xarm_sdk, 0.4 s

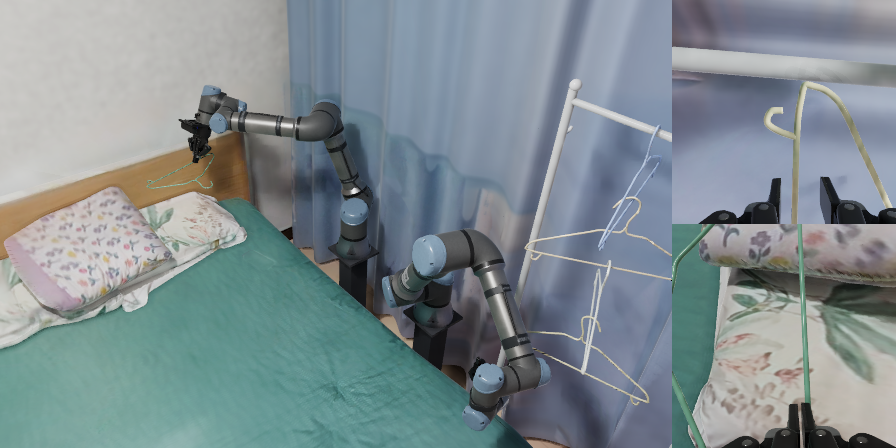R 441 -802 363, 39 4 -92, 24 -97 6, 5. L 53 682 213, -97 -23 -1, 1 -8 100, 30. Camera 1254 1326 1598, -48 -65 -58, -81 59 0
right.set_servo_cartesian([441.5, -801.7, 363.1, 176.3, -23.1, 15.2])
right.set_gripper_position(48)
left.set_servo_cartesian([52.7, 682.2, 213.5, 90.6, 4.4, -76.6])
left.set_gripper_position(290)

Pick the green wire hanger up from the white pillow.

right.set_servo_cartesian([441.4, -801.7, 370.2, 175.9, -23.3, 15.3])
right.set_gripper_position(0)
left.set_servo_cartesian([52.8, 682.2, 213.5, 90.6, 4.4, -76.7])
left.set_gripper_position(288)
